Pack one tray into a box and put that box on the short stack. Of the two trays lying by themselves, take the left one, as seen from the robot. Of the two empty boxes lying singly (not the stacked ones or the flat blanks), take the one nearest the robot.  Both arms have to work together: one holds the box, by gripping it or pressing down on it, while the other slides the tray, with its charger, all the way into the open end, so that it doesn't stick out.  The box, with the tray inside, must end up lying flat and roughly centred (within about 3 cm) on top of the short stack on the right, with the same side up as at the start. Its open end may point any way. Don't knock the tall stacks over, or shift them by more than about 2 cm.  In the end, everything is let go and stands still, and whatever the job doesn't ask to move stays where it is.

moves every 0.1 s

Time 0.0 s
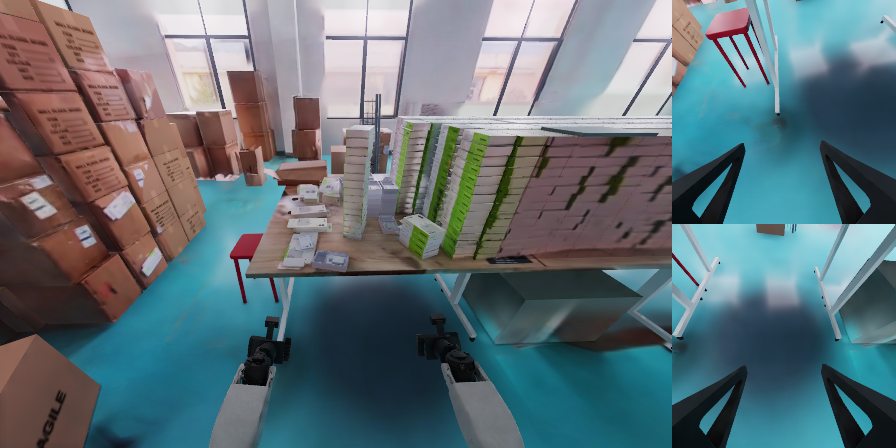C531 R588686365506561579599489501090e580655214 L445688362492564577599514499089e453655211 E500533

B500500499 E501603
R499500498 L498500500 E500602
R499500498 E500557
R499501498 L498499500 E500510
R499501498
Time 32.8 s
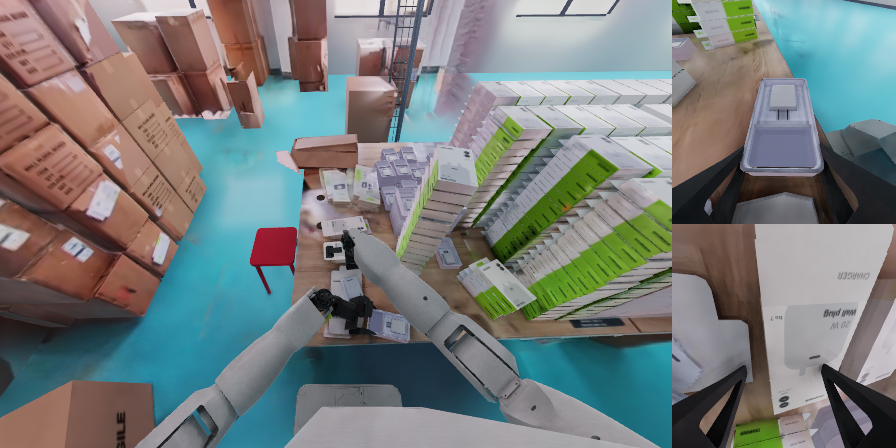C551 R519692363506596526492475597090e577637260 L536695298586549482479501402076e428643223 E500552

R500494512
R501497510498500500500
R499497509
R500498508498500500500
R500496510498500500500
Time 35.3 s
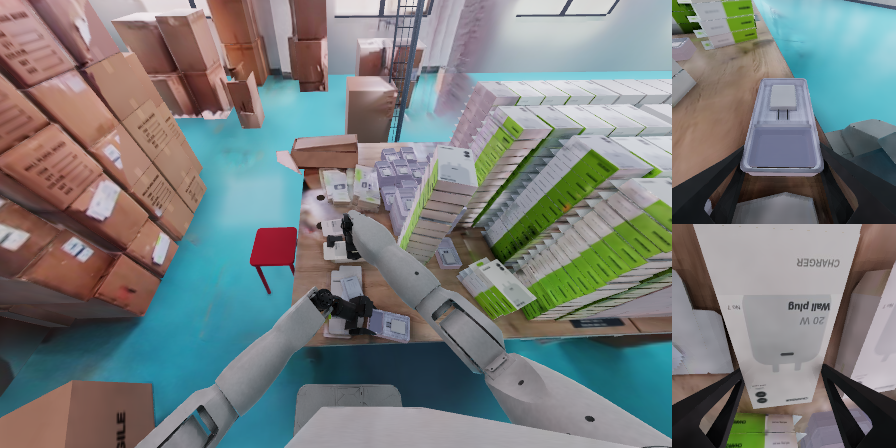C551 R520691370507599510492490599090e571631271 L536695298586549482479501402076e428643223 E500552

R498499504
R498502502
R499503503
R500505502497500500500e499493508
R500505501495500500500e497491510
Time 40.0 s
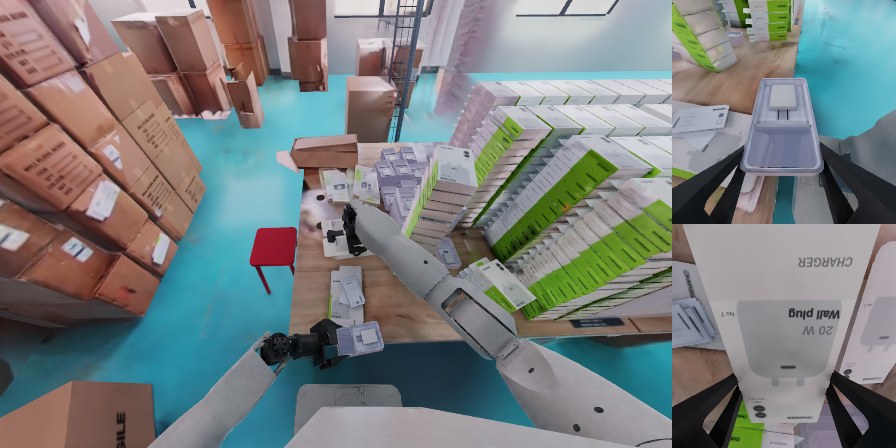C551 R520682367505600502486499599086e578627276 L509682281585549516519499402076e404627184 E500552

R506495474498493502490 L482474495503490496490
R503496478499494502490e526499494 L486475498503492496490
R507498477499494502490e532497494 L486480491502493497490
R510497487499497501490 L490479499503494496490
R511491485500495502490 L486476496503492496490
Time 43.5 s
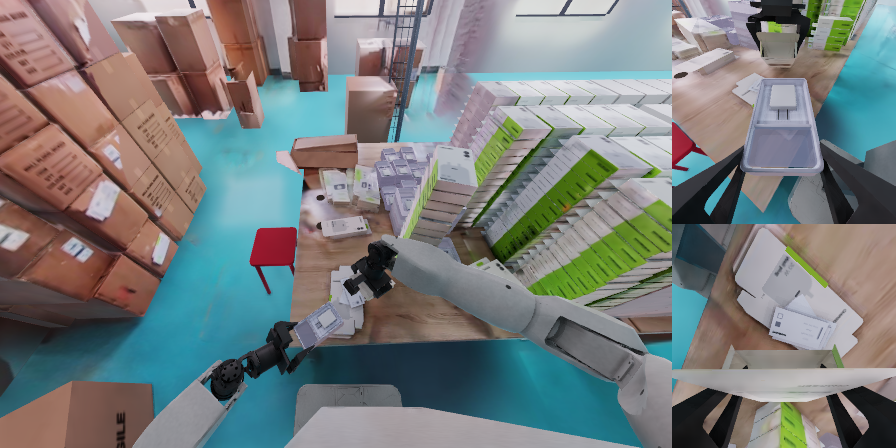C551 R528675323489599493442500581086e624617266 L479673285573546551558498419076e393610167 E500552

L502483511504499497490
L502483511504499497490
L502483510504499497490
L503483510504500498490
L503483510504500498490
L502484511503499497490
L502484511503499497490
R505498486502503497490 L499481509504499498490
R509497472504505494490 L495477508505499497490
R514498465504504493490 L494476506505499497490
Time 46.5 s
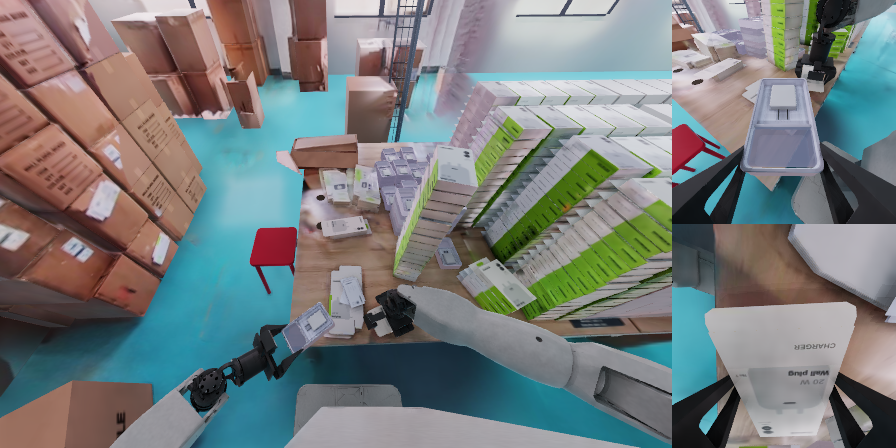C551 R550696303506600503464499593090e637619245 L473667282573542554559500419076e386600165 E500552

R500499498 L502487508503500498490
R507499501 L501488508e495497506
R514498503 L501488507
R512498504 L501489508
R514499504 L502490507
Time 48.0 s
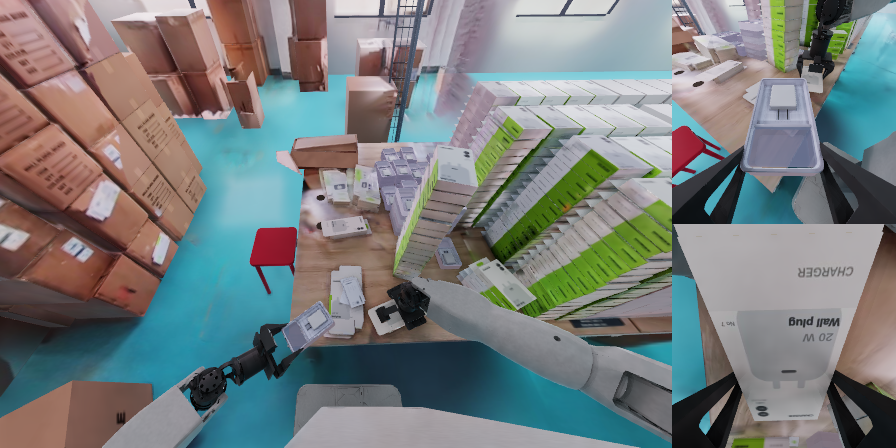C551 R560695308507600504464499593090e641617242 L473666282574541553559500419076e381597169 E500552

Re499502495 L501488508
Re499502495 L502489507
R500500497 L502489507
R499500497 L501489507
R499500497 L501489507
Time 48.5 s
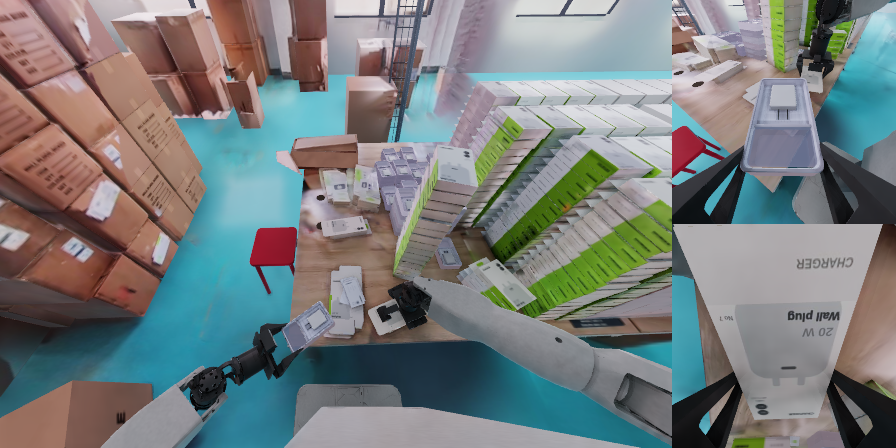C551 R561695308506600503464499593090e641617241 L473666282574541553559500419076e381597170 E500552

R499500498 L501490507
R499499498 L502490506
L502489507
L501489507
L501489507
L502490506
L502490506
L502489507
R500501499 L501489507
R500503500500498500500 L501490507
R500502500501498500492 L502490507
R500500501501500500492 L502489507
R501498501500500500485 L501489507
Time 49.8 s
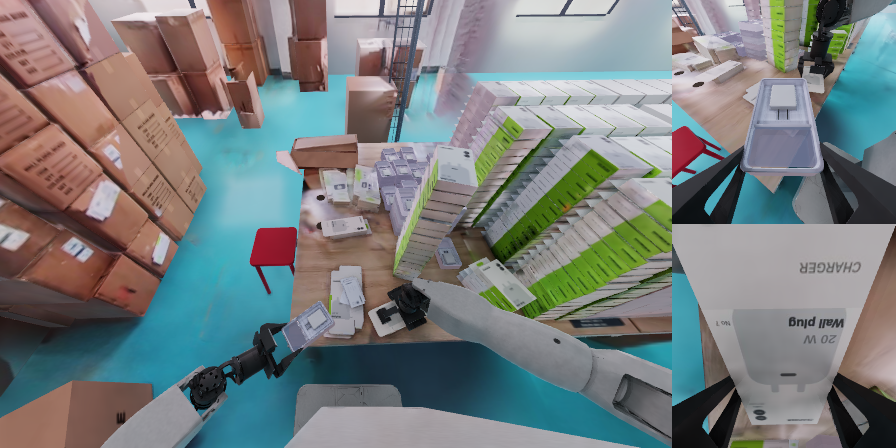C551 R561696307507600503462500593086e641617241 L473666282574541553559500419076e381597170 E500552

R501498501500500500492 L501489507
R500498501501500500492 L502490506
R500498502501500500492 L502490506
R501498502 L501489507
R501498501 L501489507
R501498501 L502490506
R501498502 L502490506
R501499502 L501489506
R501498502 L501489506
R501498501 L502490506
R500498501 L502490506
R501498502 L502490506
R501498501 L501490506
R501498501 L501490507
R501499502 L502490506
R497484502 L497489513502502499490
R493469501 L492488519502505499490
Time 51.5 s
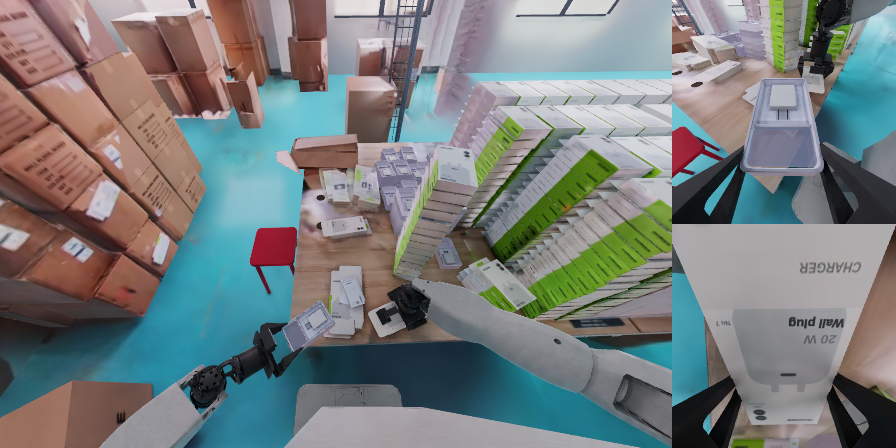C551 R561696307507600503462500593086e641617241 L473666282574541553558500419076e381597170 E500552

R492468501 L491488521503505499490
R485472509501500502490 L490487524504504499490
R477476511500501504490 L492488521503505499490
R473478510499501505490 L492488520503505499490e490496522
R467480510499500506490 L492487521503505499490e490495523
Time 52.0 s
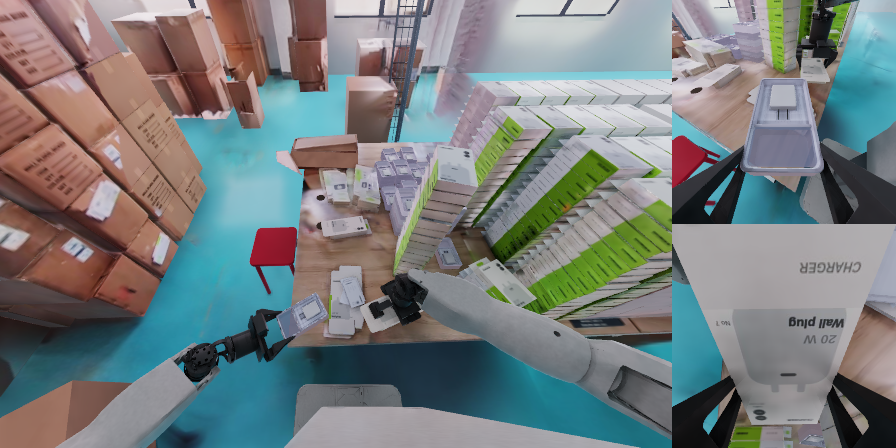C551 R551683308502600501461500592086e638618246 L467666290579541545549501413076e376597179 E500552

R465482511499499506490 L492488520503506499490
R464483513499500506490 L492487521503506499490
R477488510499500504490 L496488516503503498490
R480490515499500503490e488498519 L499488512503500498490
R477490520498500504490e485497523 L502489506
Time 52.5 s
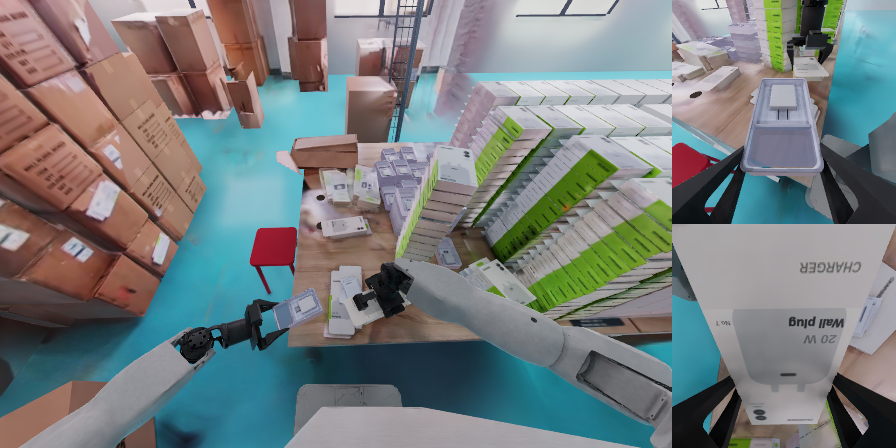C551 R537679311495600496460501592086e630621253 L463665296582541541544502410076e374596185 E500552

R477488525500500504490 L503489504
R477487528501499505490 L503489504
R480491526499499504490 L504489504
R484494525499500503490 L504489505
R488494521e492492519 L503492504
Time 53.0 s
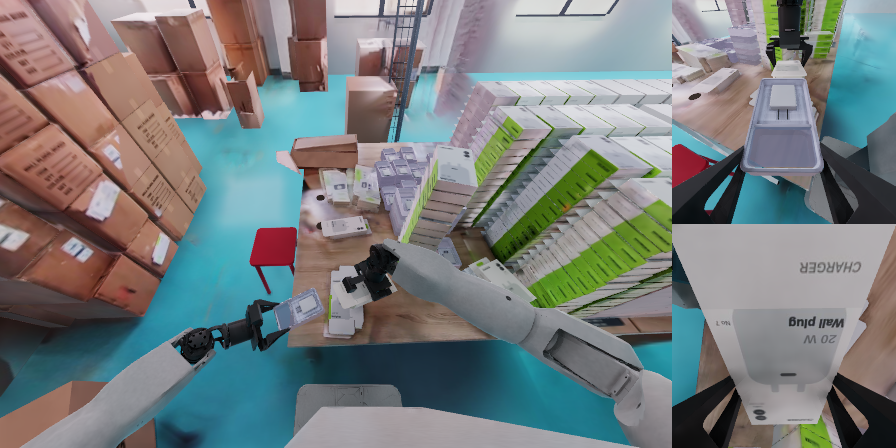C551 R528677322489599494459501591086e622622261 L464664295582540541544502410076e375597185 E500552

R494494512e500489514 L506496506
R499494508 L510497508
R502494506 L511497509
R502497503 L506496508
R502498503 L504496507
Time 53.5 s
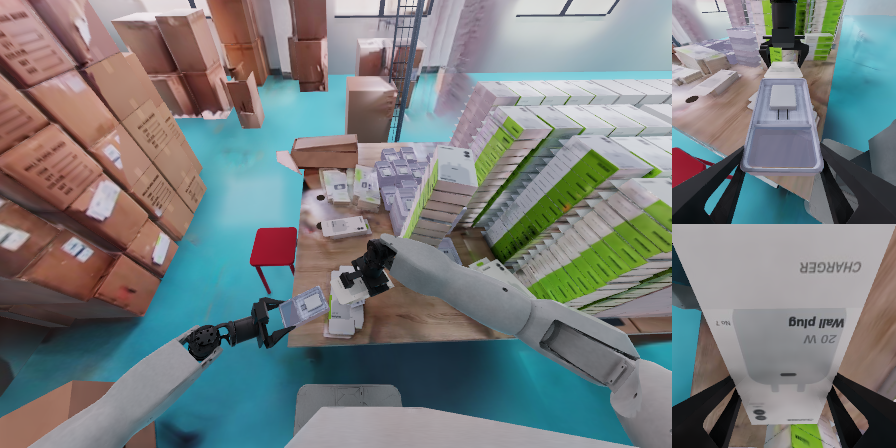C551 R526675324488599495458500591086e621619265 L467664297582539541544501410076e376600186 E500552

R501498502e505491505 L505497506
R501497502e506490506 L506497507
R503496503 L507497507
R502494508 L507497507
R501495506 L503496506
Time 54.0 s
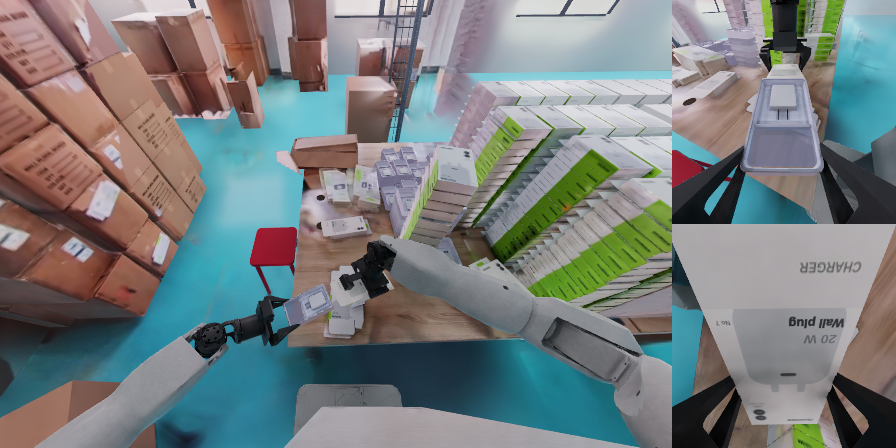C551 R526676323488599494458501591086e622618266 L471665298583539541543502410076e378602187 E500552

R501496503 L500496505
R501496503 L500497503
R501497504 L500496503
R501497504 L499496504
R501496503 L499496503
R501496503 L500496503
R501497503 L500497503
R501497504 L500497503
R501497503 L500496503
R501497503 L500496504
R501497503 L500496503
R501497503 L500497503
R501496503 L500498502
R501496503 L499497502
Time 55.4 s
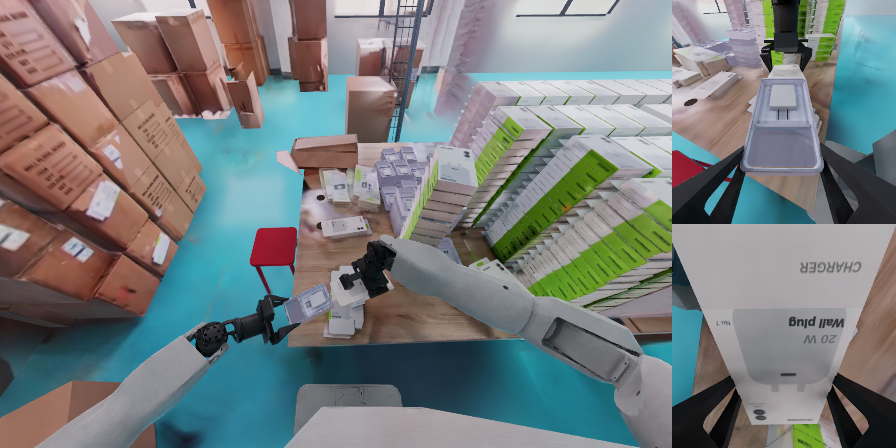C551 R526676323488599494458501591086e622618266 L471665299582539541544502410076e378603187 E500552

R501497503 L500497502
R501497502 L500497501
R500497502 L500497501
R500498502 L500498501
R501498502 L500498501
R500497502 L500498501
R500497501 L500497501
R500497501 L500497501
R500497501 L499498501
R501498502
R501498502 L500498501
R501498501 L503502502500501500490
R500497502 L505506502499501501490
R500498502 L505506504
R500498501 L503502503
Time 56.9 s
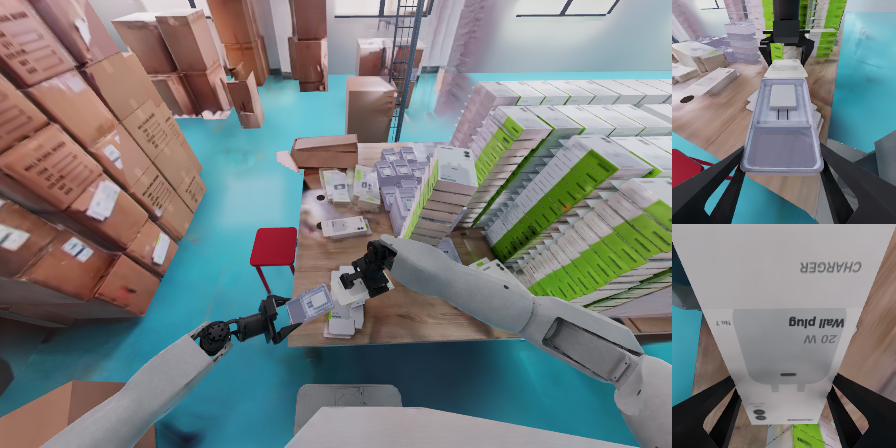C551 R526676324488599494459500591086e623618266 L471667300582541541544502410076e379605188 E500552

R500497501 L503501503
R500497501 L504502502
R500498501 L504503502499500500490
R500498501 L504504502
R500498501 L504502502
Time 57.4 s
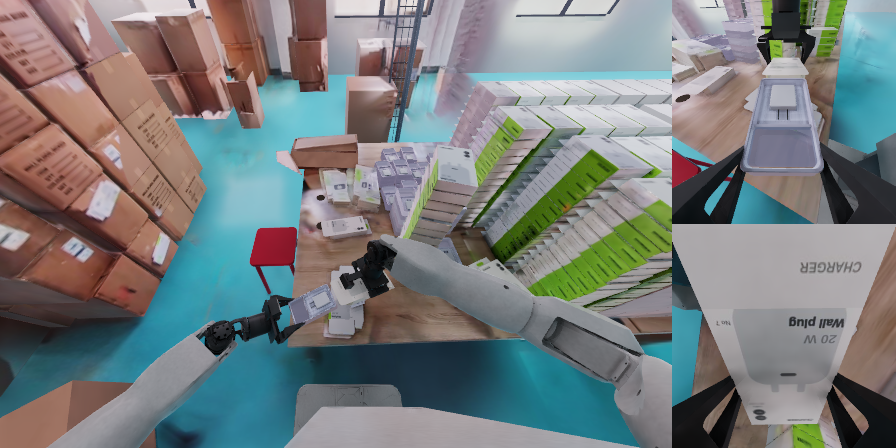C551 R526676324488599494459500591086e623618266 L473670300582541540544501410076e381607189 E500552

R500498501 L502500502
R500498501 L501498501
R500498501 L500497501
R500498500 L500497501
R500498500 L500498501
L500498500
L500498500
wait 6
L508498503500501499490
L516497506
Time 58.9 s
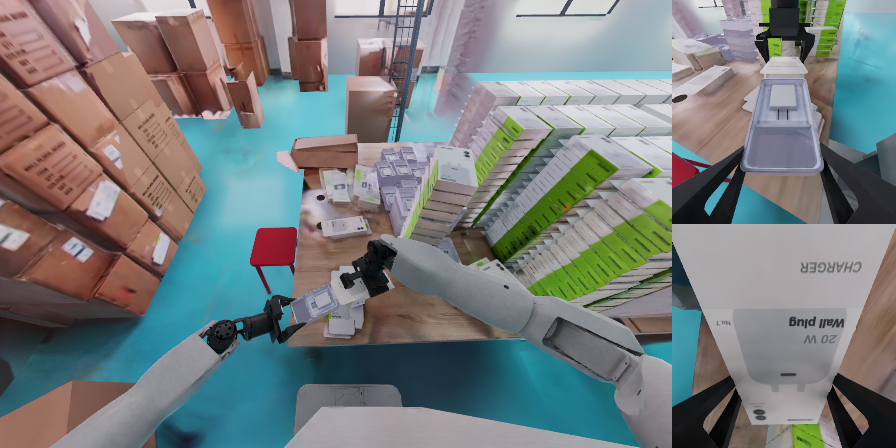C551 R526675324488599495459500591086e623618266 L475671301582541539543500410076e382609190 E500552

L519495510
L519494511500500500490
L516495510
L514496510
L512497508
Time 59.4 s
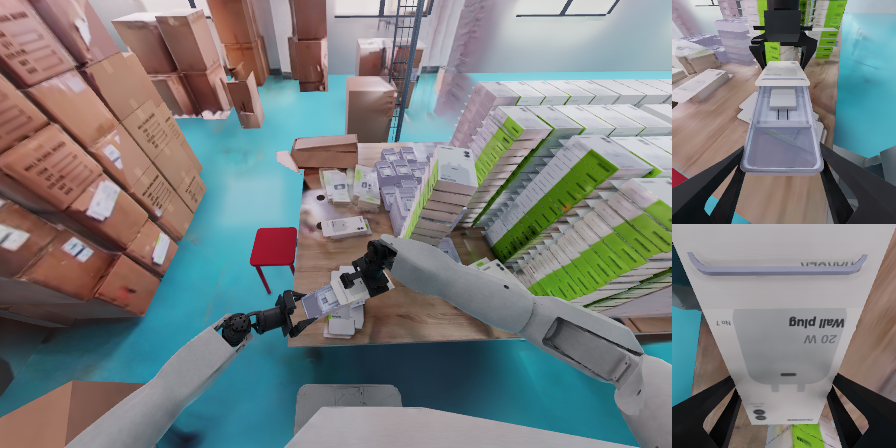C551 R526675324488599495459500591086e623618266 L483670304583541538542500409076e387615193 E500552

L512499507
L507499505499500502490
L502499503498500504490
L500498503498500506490
L502495503498500507490
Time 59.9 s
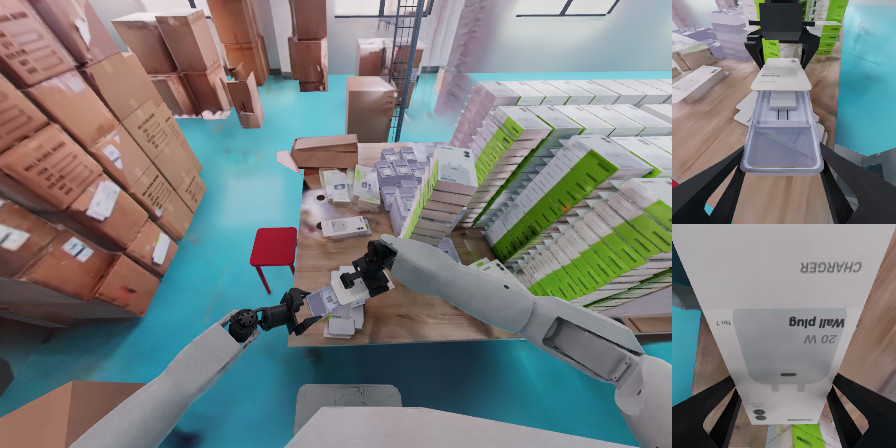C551 R527676324488599495459500591086e623618266 L486671305581545537542499409076e388617195 E500552

L503493504497500508490
R499498499 L504491504497500509490
R499498499 L506491504497500509490
R499498499 L507491505497500508490
R498498500 L507492505498500506490
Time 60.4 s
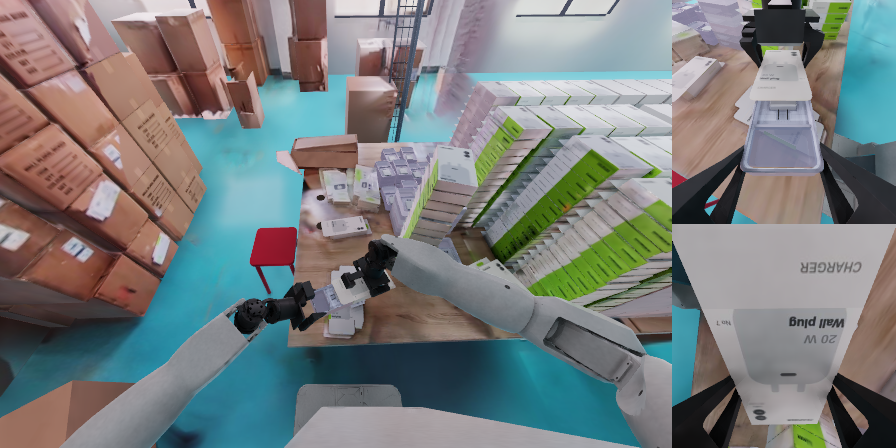C551 R527676324489599495459500591086e623618266 L489667307574559533541500409076e388618201 E500552

R499498500 L506493505499500504490
R499498500 L506494504499500503490
L505495503
L503496502
L501497502
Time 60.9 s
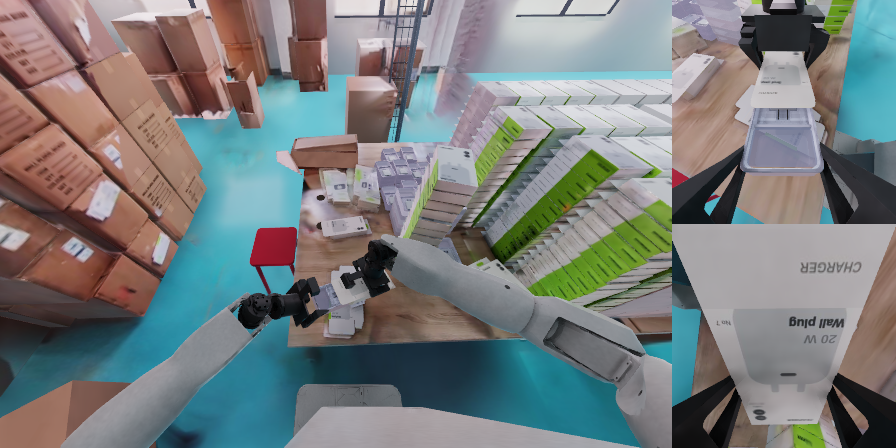C551 R527676324489599495459500591086e623618266 L491666308571562533542500409076e389619204 E500552

L501498501
L501498501
L500498501
L500498501
L500498501
L500498501
L500498501
L500498501
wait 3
L509500503500500501490
L517501507500500502490
L522500511499500502490
L522499512
R500498500 L521499512500500501490
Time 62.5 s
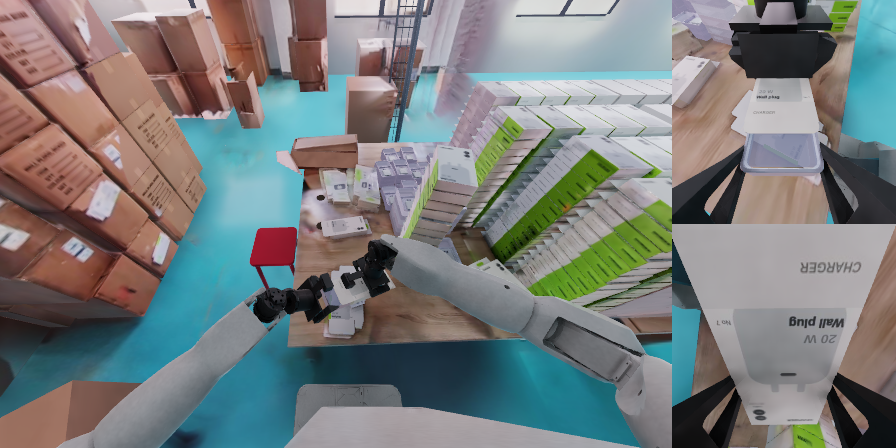C551 R527676324489599495459500591086e623618266 L499667311569565532541501409076e394624208 E500552

L521500511
L513499508500500501514
L504497504500500500513
L500498501500500500509
hold
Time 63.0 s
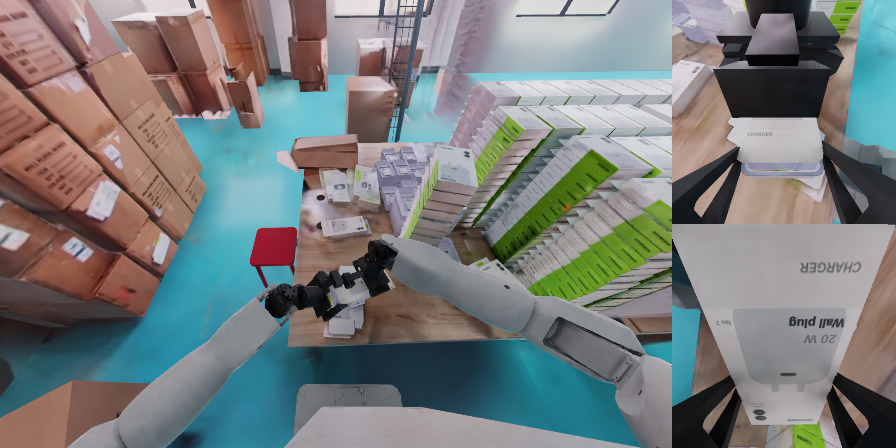C551 R527676324489599495459500591086e623618266 L505668314569565532541501409087e398628211 E500552

hold
L498500499
L487499494503500493500
L477498489506500486500
L478505486502500491500
L483512485500500493490
L490502491504500489490
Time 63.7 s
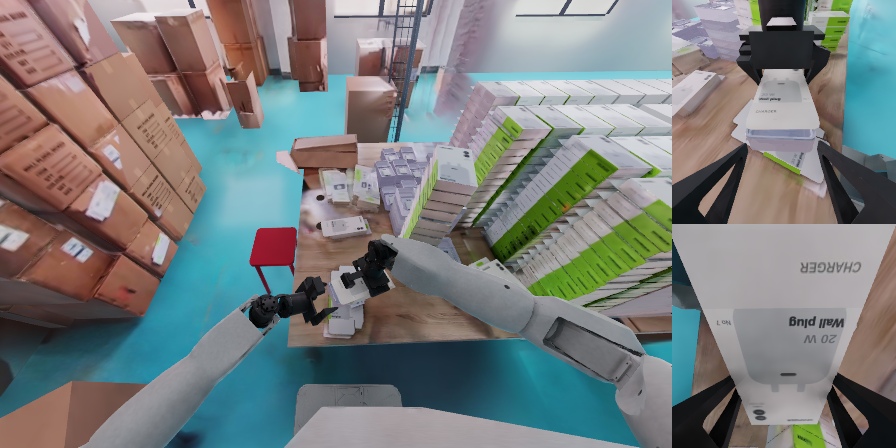C551 R527676324489599495459500591086e623618266 L498667311579549536541501409080e394624203 E500552

L493499494505500489477
L495505494502500491483
L498503496502500490474
L500501497503500490484
L506503501502499493485
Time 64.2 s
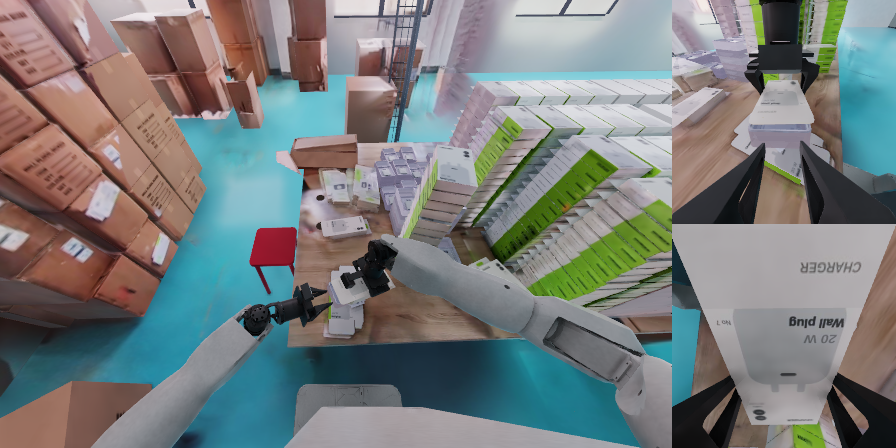C551 R527676324489599495459500591086e623618266 L496667310586532539541501409040e396625198 E500552

L512504504501499495494
L520503508501500497500
L526503512
L526502514
L524500514
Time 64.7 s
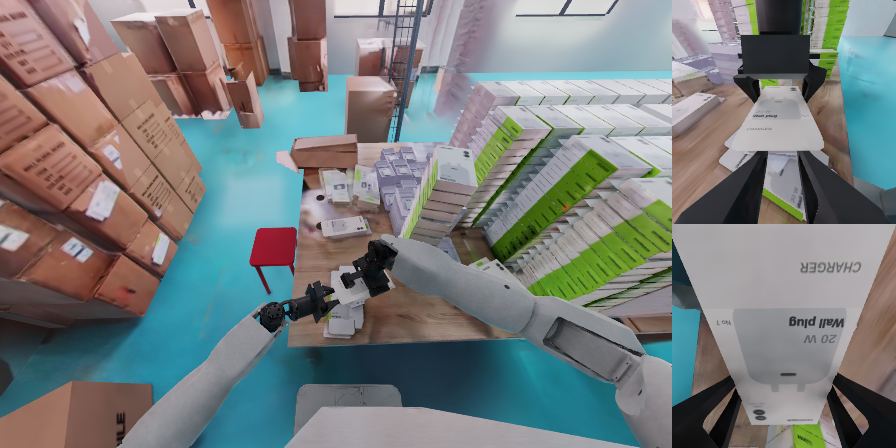C551 R527676324489599495459500591086e623618266 L505670314587529539541500409035e403631201 E500552

L519501511
L516502509
L514502508
L514502508
L502499502
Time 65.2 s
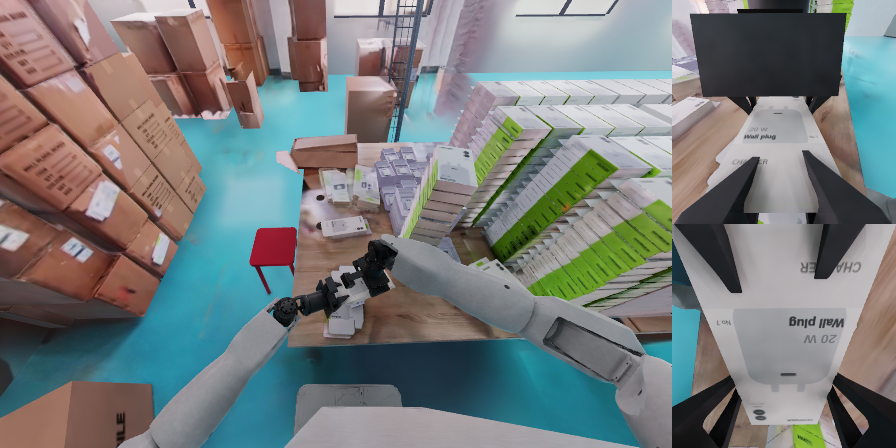C551 R527676324489599495459500591086e623618266 L514671318587528539541500409035e409635205 E500552

L490496497
L477495489
L466494485
L468496484
L469497482e479481480
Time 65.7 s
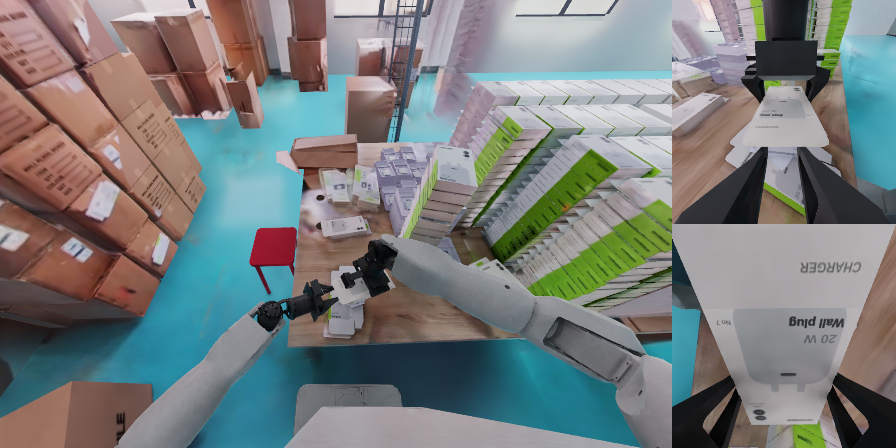C551 R527676324489599495459500591086e623618266 L502669314587529540542501409035e402629200 E500552

L468494481e479480480
L470494481
L481498485
L483498489
L483495491
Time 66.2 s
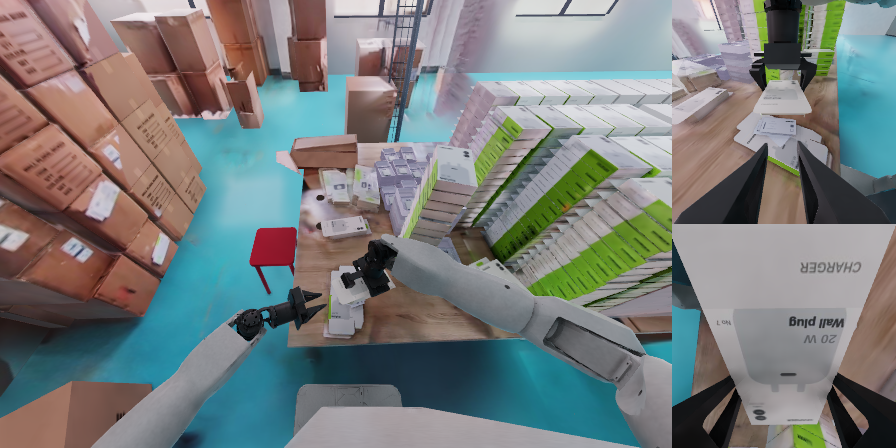C551 R527676324489599495459500591086e623618266 L491666308587529540542500409035e394622194 E500552

L483494491
L485499490
L489499491
L492497493
L492497494
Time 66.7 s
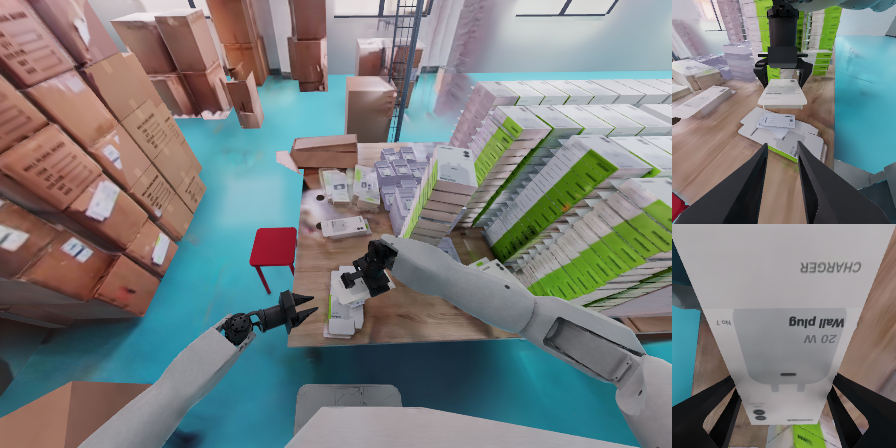C551 R527676324489599495459500591086e623618266 L486665305587529540542500409035e390618191 E500552

L492497495
L493498495
L493498494
L495497496
L497498497
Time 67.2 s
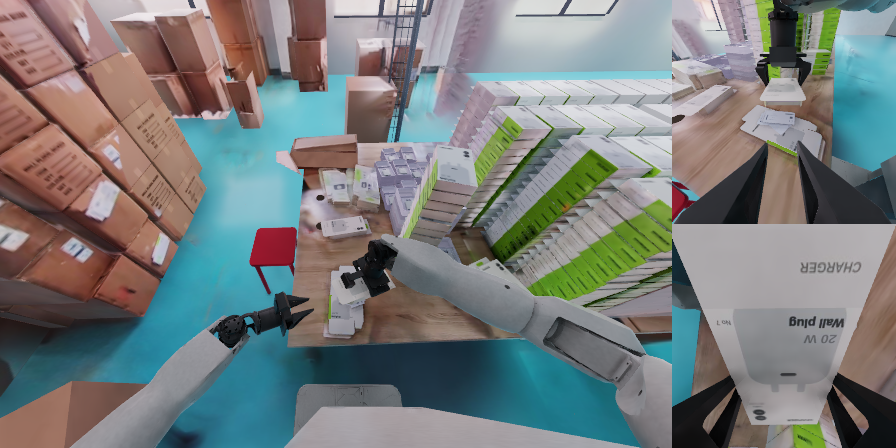C551 R527676324489599495459500591086e624617266 L482665304587529540542500409035e388616190 E500552

L499498498
L500498498
L500498498
L499498499
L499498499
L499499499
L499498499
L499498499
L499499499
L499499499
L499499499
L500498499
R509494489500498500490 L500498498
R519490479501495500490 L499498499
R527488474501494499490 L499499499
R522495482500497499490
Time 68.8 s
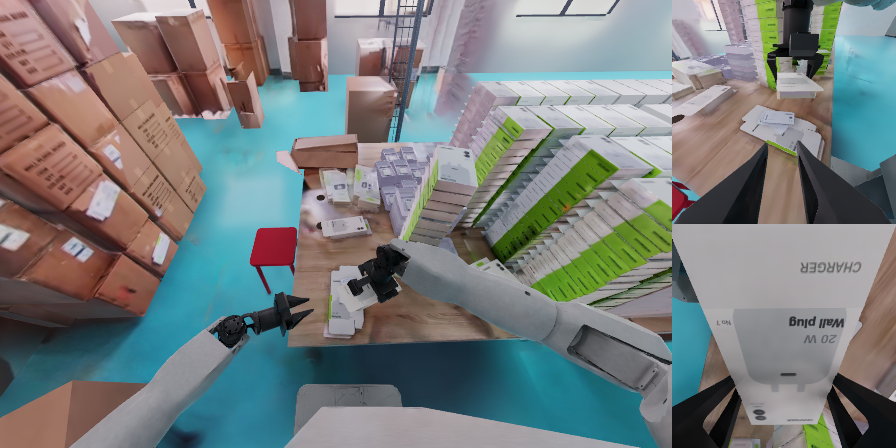C551 R533671318489599496454498589086e631614262 L482665304587529540541500409035e388615190 E500552

R521494483500497499490
R522491478500495499490e527481490
R527488474501494499490e532476487
R523492486501497499490
R523490493502497499490
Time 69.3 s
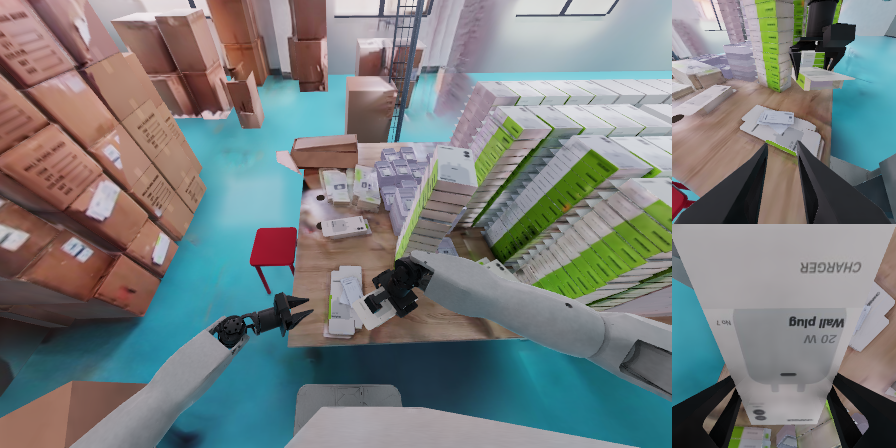C551 R543668308490599495448499585086e643607256 L482665304587529540541500409035e388615190 E500552

R525489488502494499490
R532487482501492499490
R538488486501493498490
R539490489501493498490
R538488490502492498490
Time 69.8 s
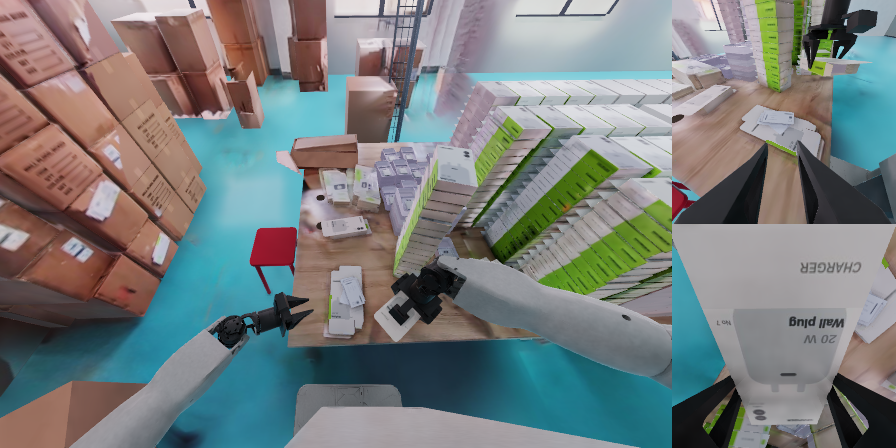C551 R556664302492600497438497578086e653598250 L482665304587529540541500409035e388615190 E500552

R525492494501495499490
R525492495501496499490
R528491493501493499490
R538489491501492498490
R528492495501496498490
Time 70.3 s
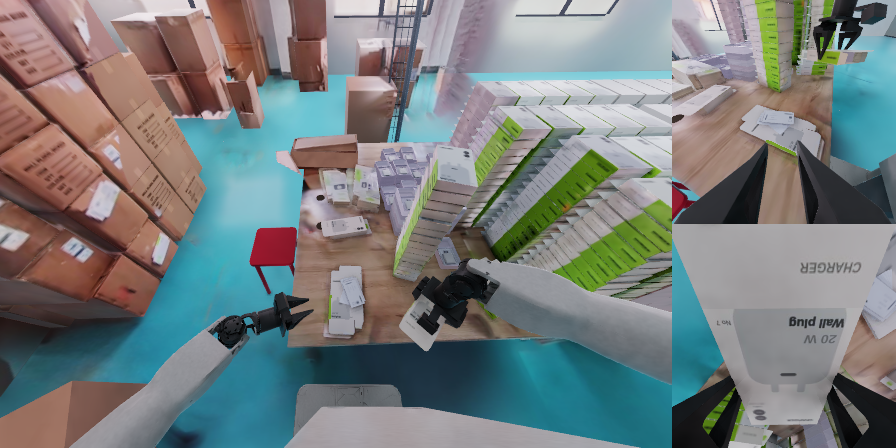C551 R572659299495600499428497569086e664586240 L482665304587529540541500409035e388615190 E500552

R527493499501496499490
R529493499501493499490
R537491498502492499490
R542492503502493498490
R541494506502493498490
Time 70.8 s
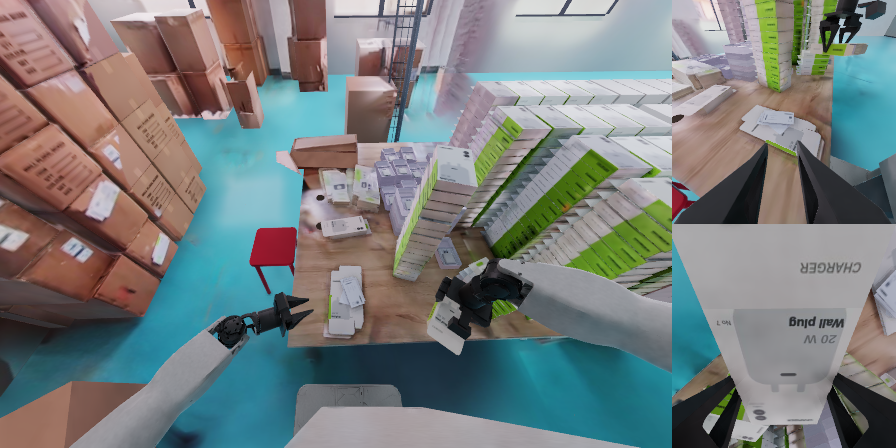C551 R587656298495600500419496559086e670574232 L482665303587529540541500409035e388615190 E500552

R538496508501493498490
R537497512502493498490
R537498515502493498490
R539498517502493498490
R525497513502497498490
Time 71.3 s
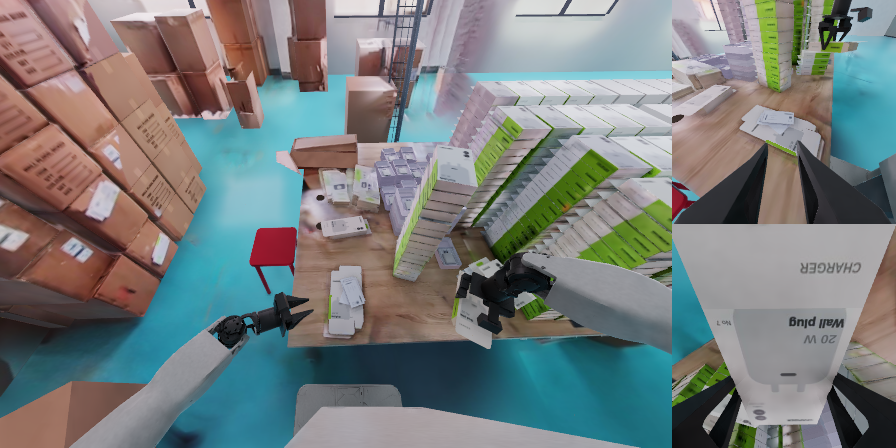C551 R603657303497600501412497548086e674566227 L482665303587529540541500409035e388615190 E500552

R524497513502497498490
R528498515501494499490
R535499519502492499490
R529497514502496498490
R526497512501496498490
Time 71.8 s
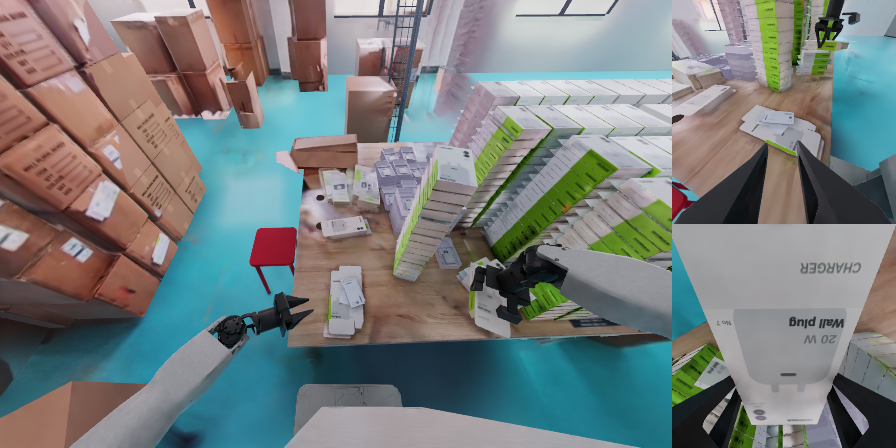C551 R616657309499600503408498539086e675562225 L482665303587529540541500409035e388615190 E500552

R528498515501494499490
R534499519502493499490
R525498514502496498490
R525497512501496498490
R528498515501494499490
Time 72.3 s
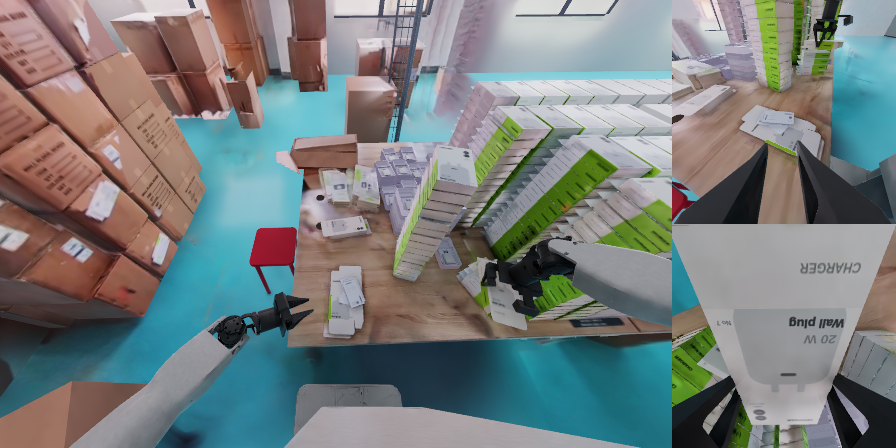C551 R628658316500600505404498528086e675561224 L482665303587529540541500409035e388615190 E500552

R535498519502493499490
R526497514502496498490
R521499510501497499490
R519501510501496500490
R521502510501496499490
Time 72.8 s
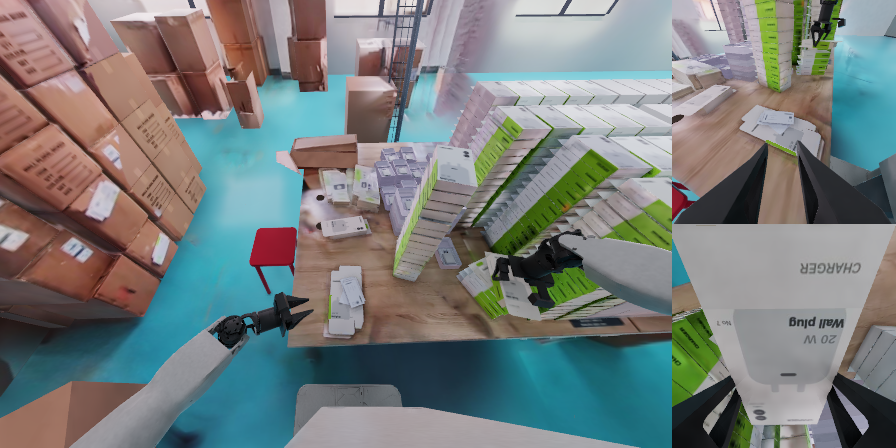C551 R638659321500600507402498520086e675561224 L482665303587529540541500409035e388615190 E500552

R519501509501497498490
R511503506
R505505504
R503506502
R503506501
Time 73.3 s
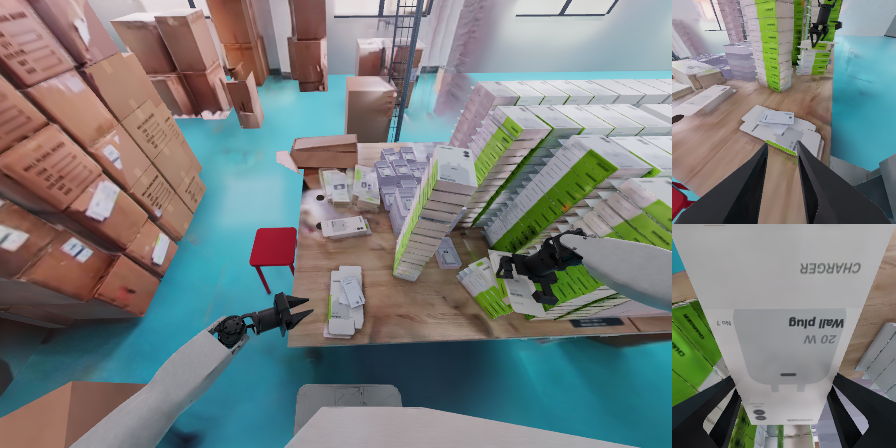C551 R644661324501600509402500518086e675562225 L482665303587529540541500409035e388615190 E500552

R504504500
R503505500
R501507499
R500506500
R500503499
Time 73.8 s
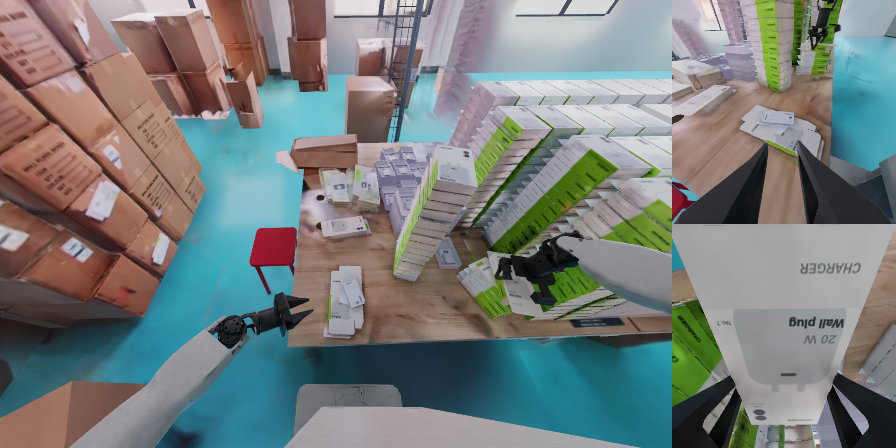C551 R645663324501600508402500518086e674563226 L482665303587529540541500409035e388615190 E500552

hold
hold
hold
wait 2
R501499500500500500514
R501499500500500500506
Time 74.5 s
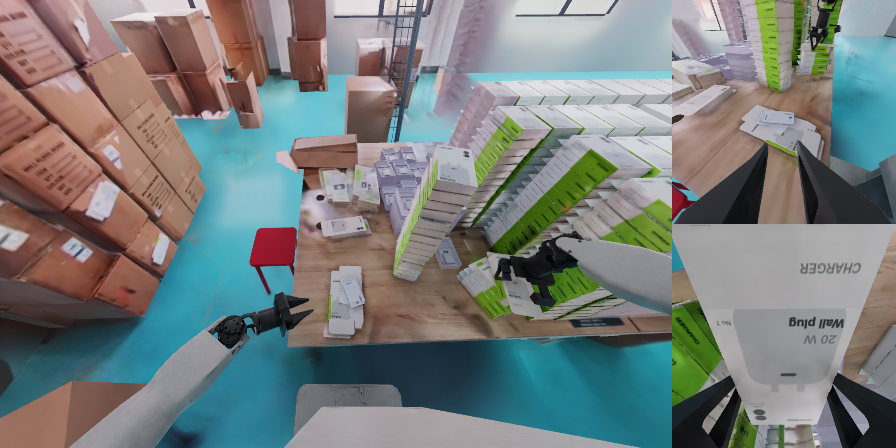C551 R645664324501600508402500518088e674563226 L482665303587529540541500409035e388615190 E500552

hold
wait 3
R499490499
R499482499
R500476499
R502474498
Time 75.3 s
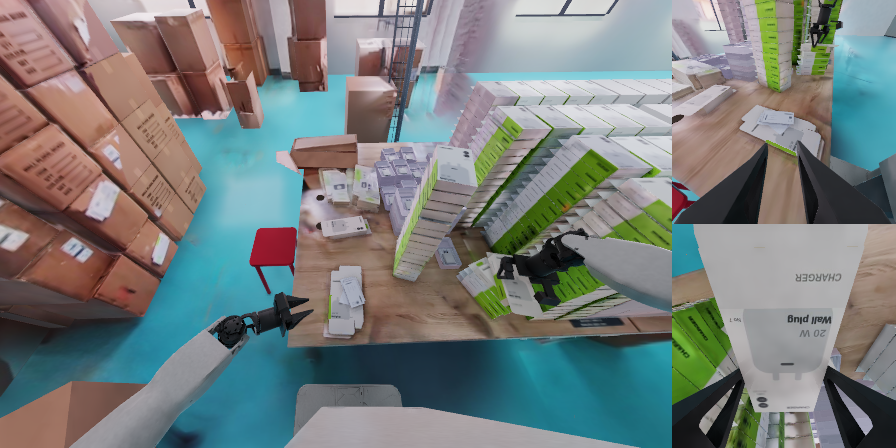C551 R645659323501600508402500518090e675560224 L482665303587529540541500409035e388615190 E500552

R495473493
R488474487
R480475482
R478475480
R487482488
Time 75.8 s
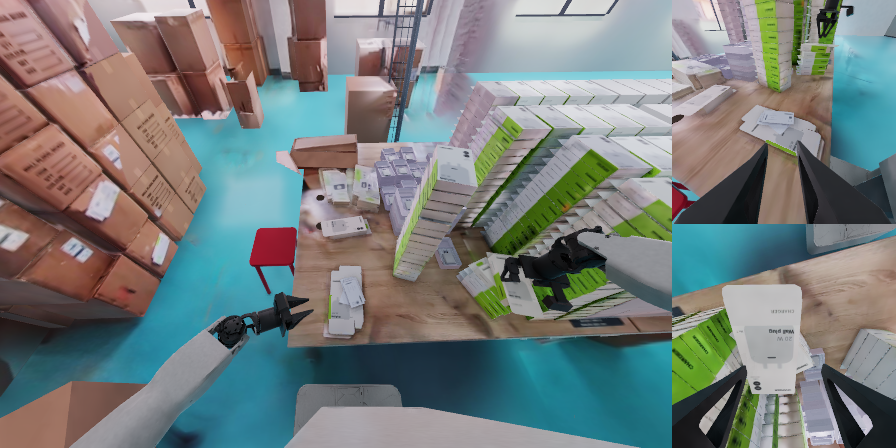C551 R637648316501600507402500517090e676554220 L482665303587529540541500409035e388615190 E500552

R497491496
R503497501
R501498501
R500497501
R500497501
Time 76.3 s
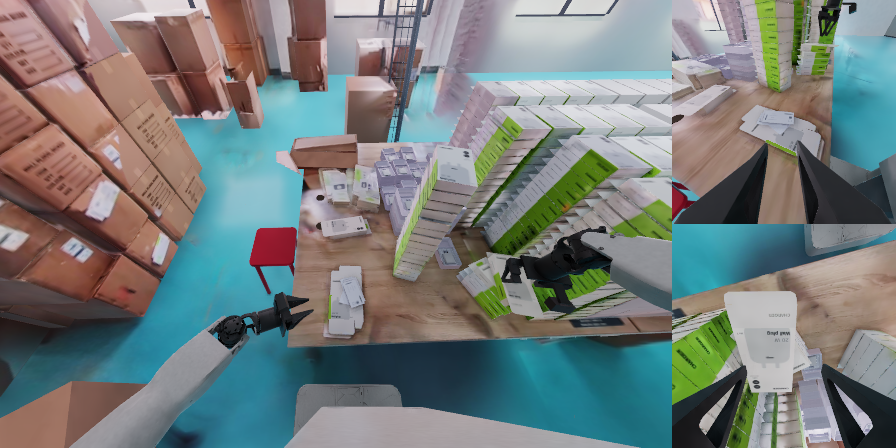C551 R637647315501600507402499517090e677552219 L482665303587529540541500409035e388615190 E500552

R500497501
R500498501
R500498501
R500498501
R500498501
